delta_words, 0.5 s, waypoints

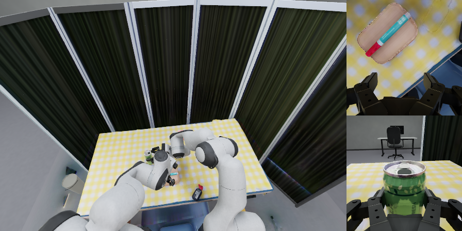R -228 1038 562, -98 18 -4, -4 1 100, 54. L -79 978 353, 0 100 0, 81 0 -59, 76. Camera 1138, -2 72 70, 100 3 0

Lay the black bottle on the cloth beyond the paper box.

R up 1 open 31 L right 0 open 1
